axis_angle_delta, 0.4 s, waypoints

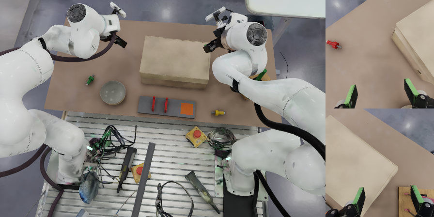R 451 -211 254, 52 22 -82, 61 -77 18, 82. L 463 230 190, 37 -19 -91, -50 -87 -1, 82. Camera -248 -25 1162, 37 1 -93, 8 -100 1

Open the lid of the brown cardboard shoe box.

left position: -3.2 -0.4 -7.4; rotation: -0.51 0.84 0.18 26.2
